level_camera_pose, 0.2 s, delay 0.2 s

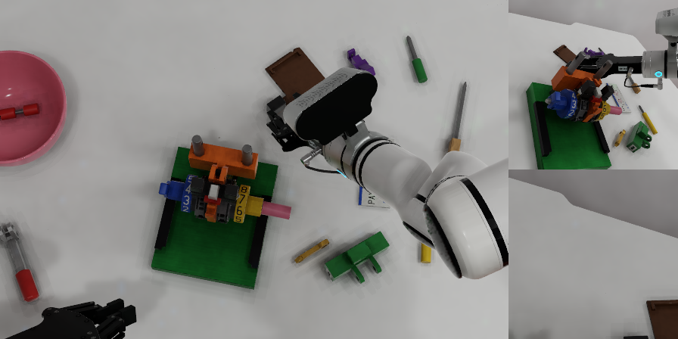R 44 1000 394, -42 70 58, 81 0 59, 36. L -136 864 119, 73 53 43, 68 -60 -42, 15. Camera 1035, 0 95 30, 100 0 0
R511750348458570558581500559036 L466716280573553543568440458015

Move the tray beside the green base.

R509752350458571557581501559034 L466716280573553543568440458014
